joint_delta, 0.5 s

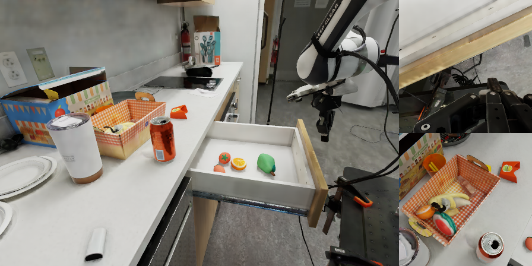R joints 62 20 -94 -154 24 142 135, 279 -244 184, -18 -1 -98, -15 -99 4, 1. Camera 301 501 547, 49 -73 -47, -84 -54 -3

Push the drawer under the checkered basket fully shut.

R196525815540548594468499
